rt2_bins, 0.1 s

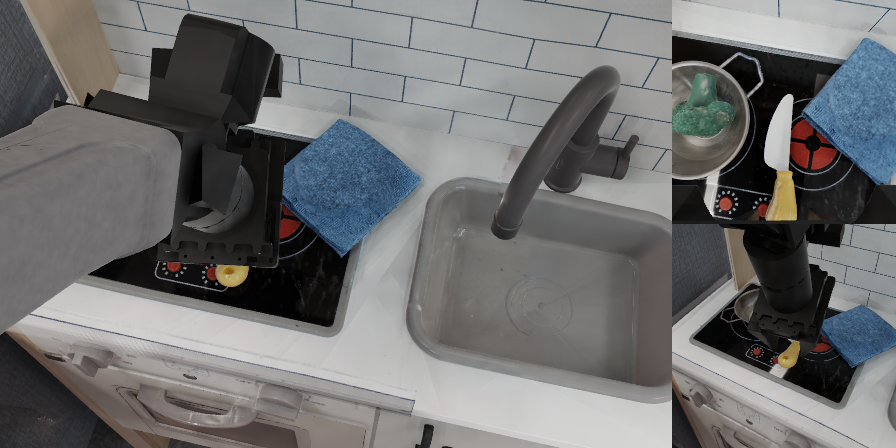R 350 -20 35, 40 7 -91, 16 -99 0, 42. Camera 103 -165 597, 47 10 -88, 21 -98 0

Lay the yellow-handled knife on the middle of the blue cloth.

0 128 128 128 128 128 128 104
